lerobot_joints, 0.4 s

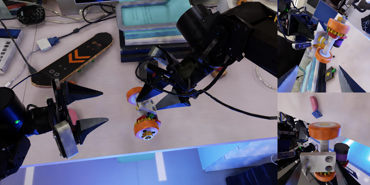R joints 24 104 92 -66 -46 28, 287 -30 181, -19 70 -68, -5 -70 -71, 54. L joints -11 89 32 49 70 70, 293 81 170, 16 -99 -5, -50 -3 -86, 67. Camera 77 17 605, 49 -5 -87, -11 -99 0
{"right_j1.pos": 24.1, "right_j2.pos": 104.1, "right_j3.pos": 92.1, "right_j4.pos": -66.0, "right_j5.pos": -46.4, "right_j6.pos": 28.2, "right_grip.pos": 62, "left_j1.pos": -10.6, "left_j2.pos": 89.5, "left_j3.pos": 31.8, "left_j4.pos": 49.3, "left_j5.pos": 69.5, "left_j6.pos": 70.1, "left_grip.pos": 77}

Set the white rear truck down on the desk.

{"right_j1.pos": 24.6, "right_j2.pos": 102.3, "right_j3.pos": 87.3, "right_j4.pos": -66.3, "right_j5.pos": -28.1, "right_j6.pos": 26.8, "right_grip.pos": 15, "left_j1.pos": -11.2, "left_j2.pos": 83.3, "left_j3.pos": 28.8, "left_j4.pos": 38.1, "left_j5.pos": 61.7, "left_j6.pos": 58.4, "left_grip.pos": 78}
